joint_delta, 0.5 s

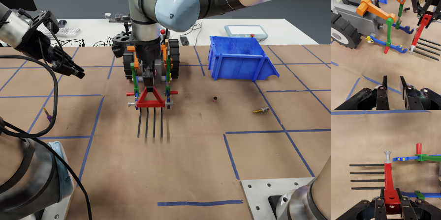R joints 122 -80 105 -117 -91 -56, 385 18 171, 0 0 -100, 100 -3 0, 24. L joints -65 -74 -132 -68 54 94, 414 243 212, 21 -57 -79, -92 -38 3, 25. Camera -127 -1 562, 71 -5 -70, -5 -100 1

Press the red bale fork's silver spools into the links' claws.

R481526471501502471476 L500500500500500500499
